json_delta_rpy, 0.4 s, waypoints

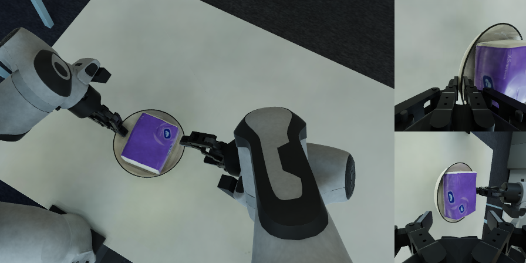R 328 49 210, -8 77 -63, -9 62 78, 82. L 304 263 102, 2 -56 -83, 5 -83 56, 8. Camera 145 -58 924, 29 17 -94, 50 -87 0

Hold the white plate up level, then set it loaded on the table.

{"right": {"position": {"x": 0.5, "y": -17.7, "z": 6.4}, "rotation": {"roll": -1.5, "pitch": 1.3, "yaw": -0.4}, "grip": 1.00}, "left": {"position": {"x": 0.1, "y": 0.0, "z": 0.1}, "grip": 0.00}}
